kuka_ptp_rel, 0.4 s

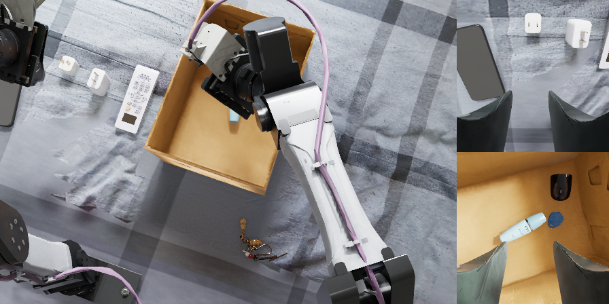R joints 37 120 106 -39 -18 -37, 404 91 141, 27 59 -76, 96 -24 15, 50. L joints 34 98 85 -59 13 32, 305 431 155, 37 -1 -93, 0 -100 1, 40. Camera 140 13 965, 17 6 -98, 33 -94 0

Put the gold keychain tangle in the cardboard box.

R: PTP_REL {A1 4.08, A2 -14.54, A3 -7.94, A4 -17.27, A5 3.07, A6 -4.08}
R: GRIP(50.5)
L: GRIP(40.2)
